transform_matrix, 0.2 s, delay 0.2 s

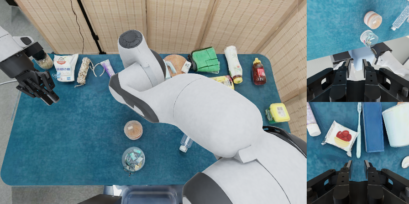R 617 103 133, 13 1 -99, 21 -98 2, 24. L 425 361 317, -44 -48 -76, 19 -88 44, 24. Camera 236 2 844, 37 3 -93, 10 -100 0
right matrix: 0.970 0.206 0.129 0.617 0.207 -0.978 0.010 0.103 0.128 0.017 -0.992 0.133; gripper: 0.024
left matrix: 0.878 0.190 -0.439 0.425 -0.050 -0.876 -0.480 0.361 -0.476 0.443 -0.759 0.317; gripper: 0.024

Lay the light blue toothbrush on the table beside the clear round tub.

right matrix: 0.974 0.177 0.141 0.630 0.175 -0.984 0.028 0.103 0.144 -0.002 -0.990 0.125
left gripper: 0.023
